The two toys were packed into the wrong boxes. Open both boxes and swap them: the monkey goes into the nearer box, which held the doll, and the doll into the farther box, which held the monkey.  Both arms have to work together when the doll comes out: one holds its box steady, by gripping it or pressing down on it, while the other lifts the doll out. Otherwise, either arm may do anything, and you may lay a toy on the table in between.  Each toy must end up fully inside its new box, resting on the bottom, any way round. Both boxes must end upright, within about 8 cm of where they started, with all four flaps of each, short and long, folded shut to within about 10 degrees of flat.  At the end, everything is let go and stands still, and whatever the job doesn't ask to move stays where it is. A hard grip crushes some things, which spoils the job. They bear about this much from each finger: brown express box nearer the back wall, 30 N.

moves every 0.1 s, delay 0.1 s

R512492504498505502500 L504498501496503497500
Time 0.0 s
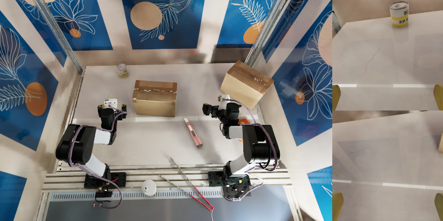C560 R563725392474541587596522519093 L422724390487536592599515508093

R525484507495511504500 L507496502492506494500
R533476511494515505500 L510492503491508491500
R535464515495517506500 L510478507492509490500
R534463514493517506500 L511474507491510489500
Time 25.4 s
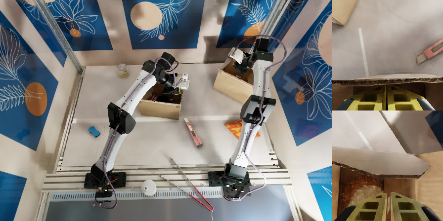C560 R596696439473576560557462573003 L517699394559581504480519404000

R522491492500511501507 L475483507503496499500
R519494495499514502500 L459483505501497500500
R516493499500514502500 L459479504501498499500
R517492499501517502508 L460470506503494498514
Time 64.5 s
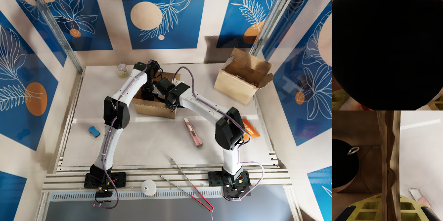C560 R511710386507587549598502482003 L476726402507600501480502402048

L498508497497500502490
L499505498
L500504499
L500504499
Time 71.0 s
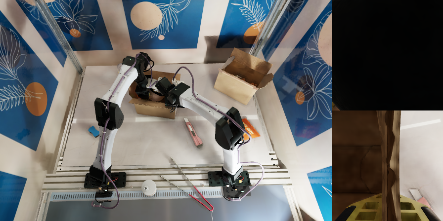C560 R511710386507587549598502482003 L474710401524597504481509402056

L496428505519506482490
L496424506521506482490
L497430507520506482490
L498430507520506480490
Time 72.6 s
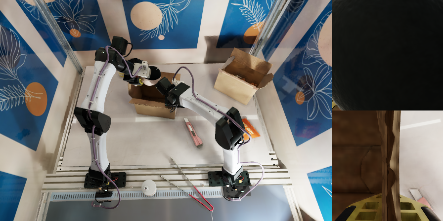C560 R511710386507587549598502482003 L471677403554580525482540410055

L499506502
L499506502
L499507502
L499507502
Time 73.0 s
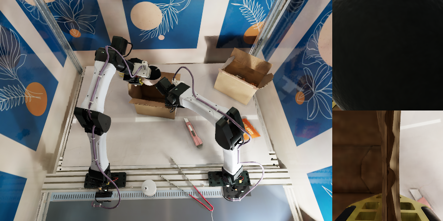C560 R511710386507587549598502482003 L471677403554580525482540410055

L499506502
L499506502
L499506502
L499507501
L499506501
L499504500
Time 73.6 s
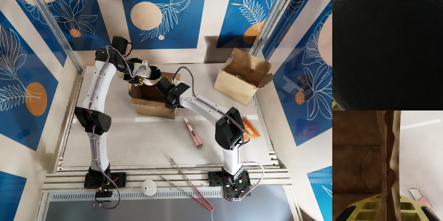C560 R511710386507587549598502482003 L471678403554580525482540410055

L499503499
hold
hold
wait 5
R500499499499500500514 L499501499499500500504
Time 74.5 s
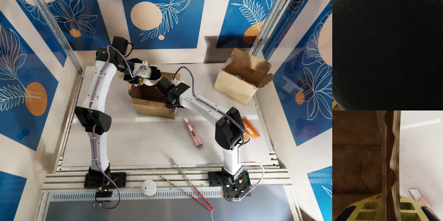C560 R511710386507587549598502482003 L471679404554581524481540410055

R501498499499500500512
R503495498500500501522
R505494498500499501514
R504481491503500501517
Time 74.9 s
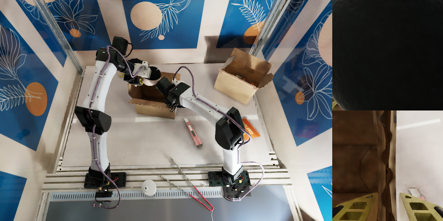C560 R511710386508587549598501482023 L471679404554581524482539410055

R503469483505500501510
R502456477508501501506
R503455480509501502500
R507451482509499500509
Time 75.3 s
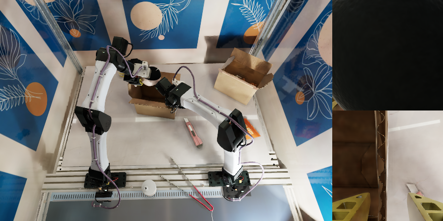C560 R511705382507586550599502483037 L471679403553581524482539410055

R513449486508498498509 L501500499
R516446486508496497505 L501501500
R527453494504492496500 L501503500499500500500
R538462503500487495500 L500505499497500500500
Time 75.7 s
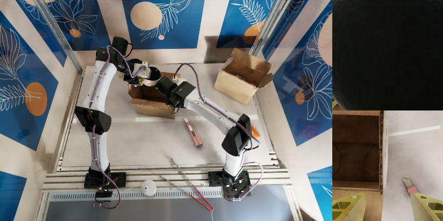C560 R512693378505584554599502487045 L471679403553581524482538410055

R542472509497485495500 L500506499497500500500
R544478513496484495505 L509504497495495500500
R538479510495481496505 L518501495494491499500
R535477509496478496500 L526498493493486498500
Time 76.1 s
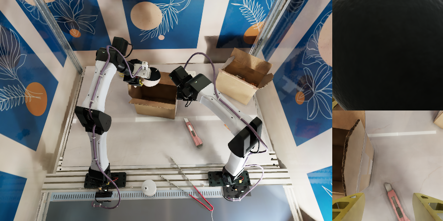C560 R526687382506586551600496496049 L471680403553582523483536408055

R522479504498482499500 L523498494495489498500
R522483506499482499500 L522495494495488497500
R524486510498481498500 L520490495497485497500
R530487516498480498500 L522486494497483496500
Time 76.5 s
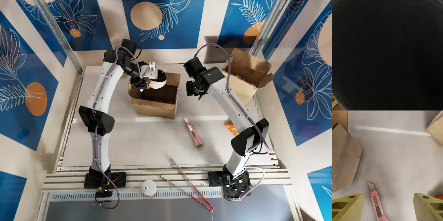C560 R536684386503588547599492510050 L478682399551584519492526404055

R524488514500485499500 L518485495499487496500
R519492516501484499505 L520479493501487495500
R517495519502482499505 L520476493501486495500
R522492526504481499500 L522475491501485495500
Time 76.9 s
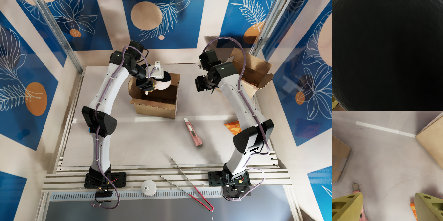C560 R547681391500589546597489521053 L483683397550585518505518402055

R520493526505485500500 L521476492502487495500
R520494528506484500500 L522475491502486494500
R519495529507482500500 L522474490502485494500
R524495533507481499500 L526475488501484494500
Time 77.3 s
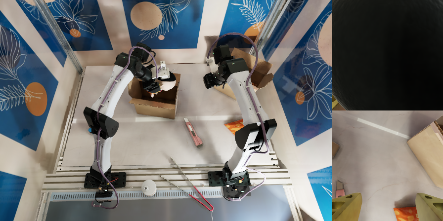C560 R557680397498589546594486531054 L490682393549585519516513402055

R519494529507485500500 L522477491502487494500
R519494528508484499500 L523478489501486494500
R520494527509483499500 L524478488501485493500
R527494529510482498500 L528477485500483493500
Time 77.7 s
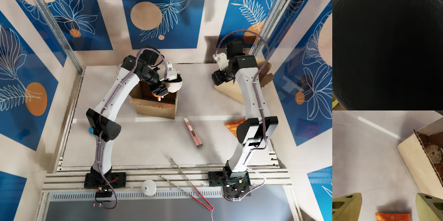C560 R567681403495588546590483541054 L497681389548586519527506404055

R522493527510485499500 L524477488502486493500
R523493526510485498505 L526476487502486493500
R523492526511483498505 L526476487502484492500
R529492528512482497500 L530476483501483491500
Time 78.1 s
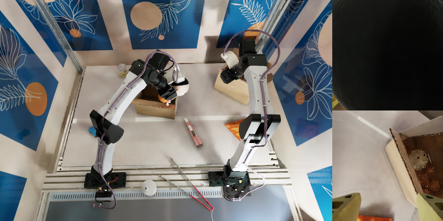C560 R578681408493587549584479549057 L505682382547586519538499408054

R524493524510486498500 L526476487503486492500
R524493524511485497500 L526482489502486492500
R525492524512484496500 L525488492501484493500
R531492525513483495500 L528493492500482493500
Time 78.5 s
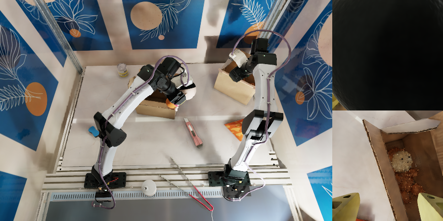C560 R589682412492585552578473556058 L513682375547586519548494412054

R525492522512486496500 L523493496501485494500
R527492521512486496500 L524497496501485493500
R527492521513484495500 L523500500500484493500
R533491523514483495500 L525503499499482493500
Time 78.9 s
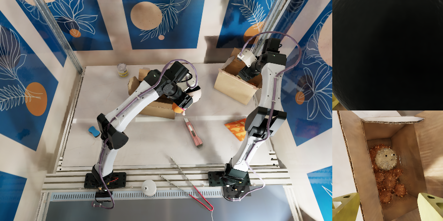C560 R600682416491583555571466562058 L519683371546586520558488419054

R525493519512486496500 L521496502502486493500
R526496519511486495500 L521501502501486494500
R526498518510485495500 L521506503500485494500
R532499520510484494500 L522510503499483495500
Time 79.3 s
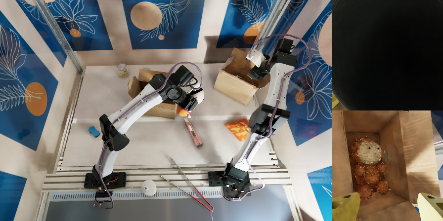C560 R611682419491580560563458566058 L523684368546586522567483428054

R528501516508487496500 L521510503500486495500
R515503508505490498500 L524515503499483495500
R499501504503492501500 L526522503497479494500
R492498503503493502500 L529527504495475493500
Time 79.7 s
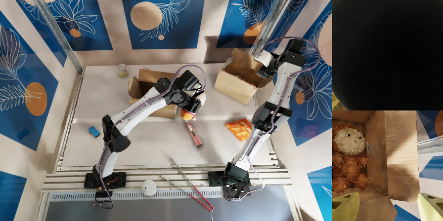C560 R622682423492577563555451567058 L527688365545586523575477438054

R491497504503494503500 L530531503494474493500
R491497505503495503500 L529531505494473493500
R492497505503495503500 L527530507495472493500
R494499505503496502500 L525530507495471492500
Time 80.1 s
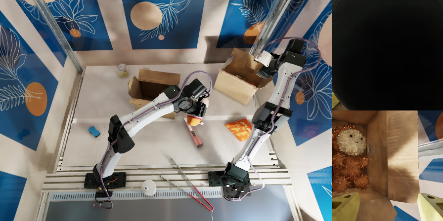C560 R621682422489577563554451569058 L534697363542588524586470459054

R496501504502497501500 L525531507495471492500
R498502503 L526528508495472492500
R499502502 L528524509495472490500
R500502502 L527524509495472490500
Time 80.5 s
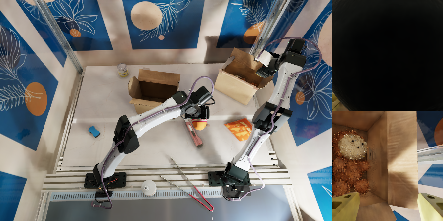C560 R620681423486575564552450569058 L539707362538589525592464485054

R500503502 L528519509496472490500
R500501501 L528518509497472490500
L528520508497472490500
R500498500 L522526505495472493500
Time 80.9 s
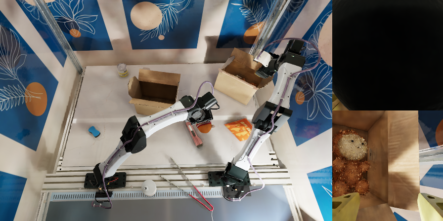C560 R620683424486575564552451569058 L544717361536590525591461512054

R500497500 L519530503494472495500
R500497499 L524530508496475493500
R500497499 L527531511498479492500
R500497499 L524524512501484493500
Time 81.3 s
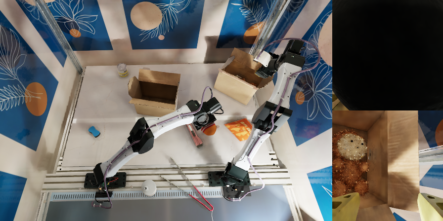C560 R620683424486575564552450569058 L550727361534591524584459537054

R500497499 L523521515504490494500
R500497499 L522516516506494494500
R500497499 L521514517507496494500
R501497499 L517515516507497495500
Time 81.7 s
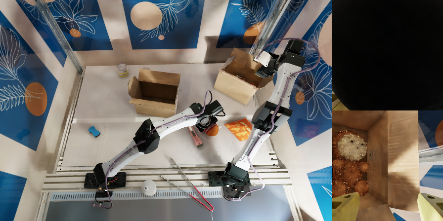C560 R620683424486575564552450569058 L554735363534591525579458545054

R501497499 L514518514506498497500
R501497499 L511521512505498498500
R501497499 L509520510504498499500
R500497499 L504517507504498500514
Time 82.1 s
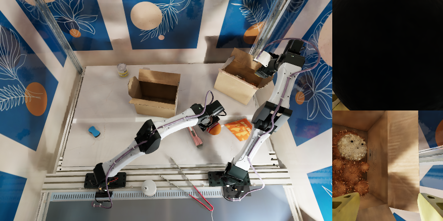C560 R620683424486575564552450569058 L558736365538588527577453544054

R500497499 L500515505503498501510
R500498499 L500513506503498501529
R500498499 L501509505503499500522
R500498499 L501504506503499500513
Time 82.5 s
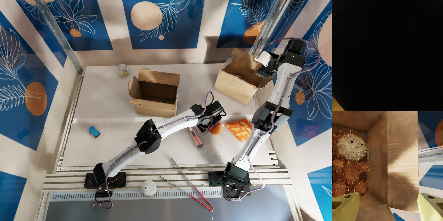C560 R620682424486575565552450569058 L558737366539588528576452544080

R501498499 L502504506503499499500
L502502506503499499500
L502502506503499499500
R500502499 L502503506503499499500
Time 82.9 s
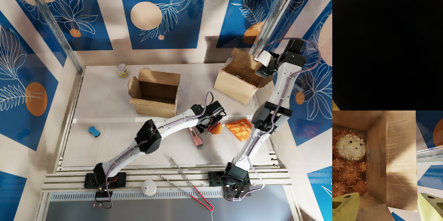C560 R620682424486575565552450569058 L558737366539588528576452544087

L502503506503499499500
L502503505503499499500
L502502505
L501500504
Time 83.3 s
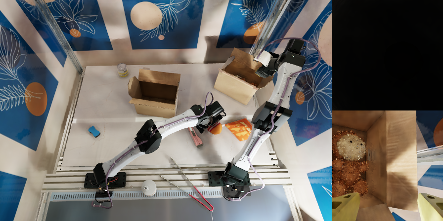C560 R620682424486575565552450569058 L559738366540588528576452544087

L501498504
L499499503
L499499502
hold
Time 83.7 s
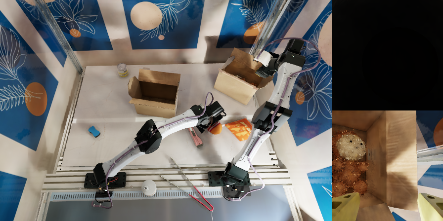C560 R620682424486575565552450569058 L559738367540587530575450543087

hold
hold
hold
hold
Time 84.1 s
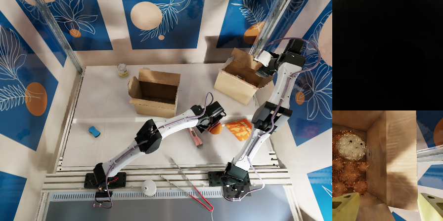C560 R620682424486575565552450569058 L559738367540587530575450543087

R492513503497500504500 L493491494499500502500
R484525508494499507500 L487484488498499504500
R477534512492499509500 L481477483497499505500
R481531511493500509500 L483473484497499504500
R483543512491500511500 L481461483498500503500
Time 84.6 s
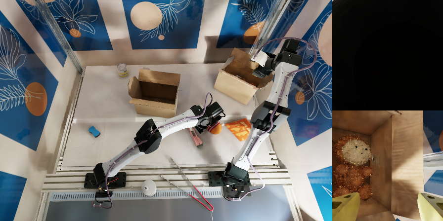C560 R615684425483576563551452571058 L556738366537588529577454544087

R484552512488501513500 L481454482499500503500
R486550512489501513500 L481458482
R486548512490500512500 L482453480501502503492
R487540511492500510500 L481452477501505503492
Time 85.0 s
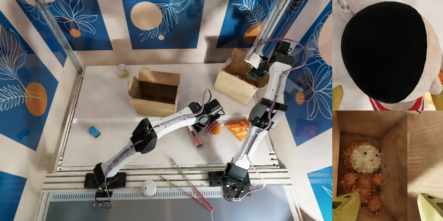C560 R611694428479580556554462575058 L552729364535589529578455544086

R489537511493501510500 L479450475502507504493
R493539510492501508500 L473449478503508505489
R496542509491502506500 L468449483504509505490
R499541508491503504500 L464453486505509506495
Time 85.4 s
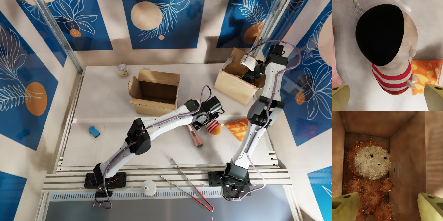C560 R609704430476583551555469577058 L548717360535589530580455540072

R499539504490503503500 L461457491506510505494
R499539502490504503500 L459461495507510504494
R498537500489504502500 L459464500508510504500
R494531491488503503500 L458466503508510503495
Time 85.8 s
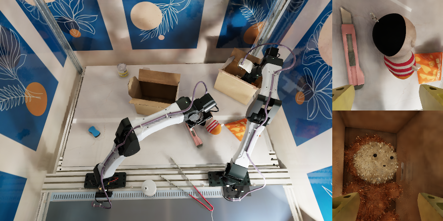C560 R609712431475585546556474578058 L537706357533589531585457531064

R490526484486503503500 L458468503509511502500
R487523477484503504500 L457471500509511502500
R484523472482503504500 L458471499509512501500
R483520470481503504500 L460470499509513500500
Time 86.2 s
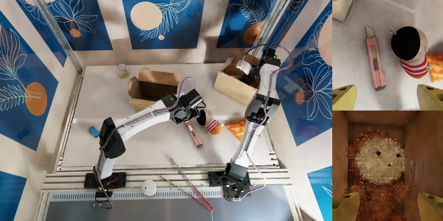C560 R607716429476589540557480579058 L522701358531589533589461521059

R484514471483503504500 L462473499508513500500
R486510474484503503500 L462475500508513500493
R487511475484503503500 L462477499507513500493
R487510475484503503500 L461479498507514501500
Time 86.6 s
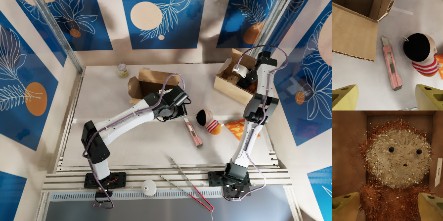C560 R603720423475592528558491581058 L508695359531588537592463511054

R492514483486503502505 L461480497507514501500
R498517492489503500505 L461481496507514501500
R502523499491503498500 L461483495506514502500
R502527498491503499500 L475486495505512501500
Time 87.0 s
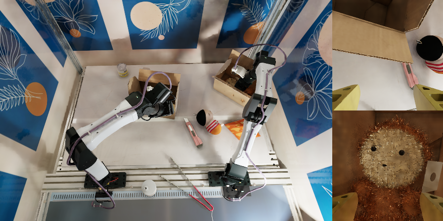C560 R602719421476594523559495581063 L493691360531587539594466501053

R501532497490502500500 L474487494504513501494
R501531500491502499500 L469490492504513503494
R502531503492502498500 L460490492504513504500
R500528499492502499500 L471489490503511502500
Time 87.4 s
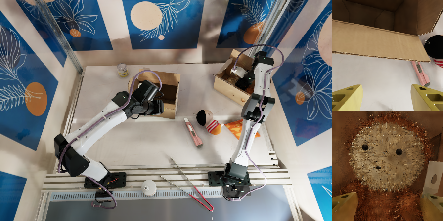C560 R603723423479595522559494580063 L483688362531586542595470492047

R498529496492502501500 L472489489503513502500
R497530494492502502500 L469491489503514503500
R497534494492502502500 L462493491503514504500
R497535494492502502500 L459490491505515504495
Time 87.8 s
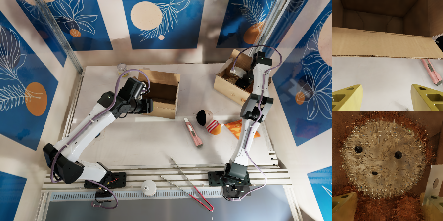C560 R604726424481596521559494580063 L471685363531584544595474484047

R497533494492502502500 L461489490506517504495
R497533494492501502500 L464490489505517504500
R497533493492501502500 L466492490506518505500
R497536492492501502500 L467493491507519506500
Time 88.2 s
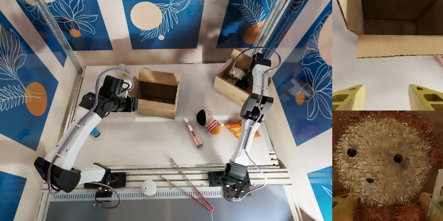C560 R604728423481596520560495580063 L455681365530582548595480476043

R497538492492501502500 L468494491507519506500
R498535492492501502500 L472493493507518505500
R498533493492500501500 L479493494507517504500
R498531492492500501500 L486494494507516503500
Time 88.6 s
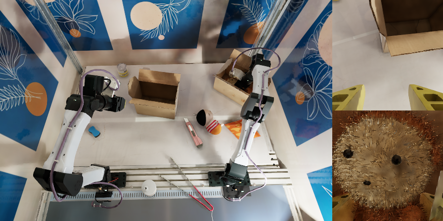C560 R604729423480596520561496579063 L441679367527581552594490466043

R498531492492500501500 L491495494506514502500
R498530491492500501500 L495494494506513501500
R498529492492500501500 L497494495505511500500
R498529492492500501500 L499494495505510499500
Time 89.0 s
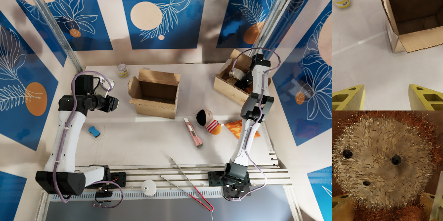C560 R603729423480596520561496579063 L434679368527580554591497459043

R498529492493500501500 L501494495504509498500
R499528493493500501500 L503494495504508498500
R498528492493500501492 L506494494504507497500
R499528493493500501492 L507494494503506497500
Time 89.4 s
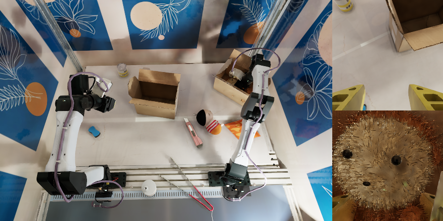C560 R603729423480596520561496579062 L432679368527579555590500456043

R499530490491500503483 L508494494503506497500
R500531488490499504484 L508493495503505496500
R500531488491499504490 L509493495503505496500
R499531488491499504495 L509494495503504496500
